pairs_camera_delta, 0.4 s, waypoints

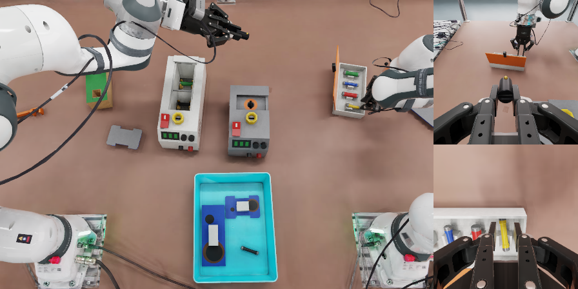R 524 -145 1090, -7 30 95, -20 93 -31, 25. L 55 -318 877, 90 15 41, -1 95 -32, 20. Camera 1054, -1 -32 -95

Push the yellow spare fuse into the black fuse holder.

R: position x=-3 y=-4 z=+8 rotation rx=-0.3 ry=-0.5 rz=+0.0 grip=+1 | L: position x=+0 y=+0 z=+0 grip=-19
